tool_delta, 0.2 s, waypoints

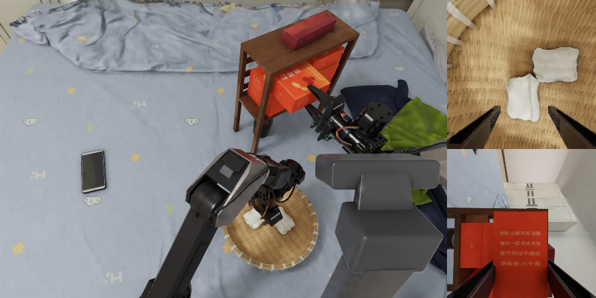R 233 549 511, -55 -1 84, 0 -100 -1, 49. L 123 817 292, -6 100 1, 58 4 -81, 62. Camera 876, 2 85 53, 100 -2 0

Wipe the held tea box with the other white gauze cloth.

R501495527500501501456 L497492473501503499501
